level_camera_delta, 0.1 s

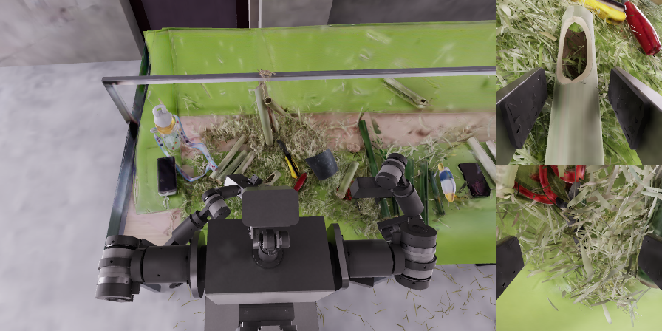R 446 1129 462, -1 100 -2, 100 1 3, 86. L 50 1171 553, 66 62 43, 69 -25 -68, 45. Camera 1203, -1 88 48, 100 1 0

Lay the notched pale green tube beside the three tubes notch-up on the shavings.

L500500500500500500497
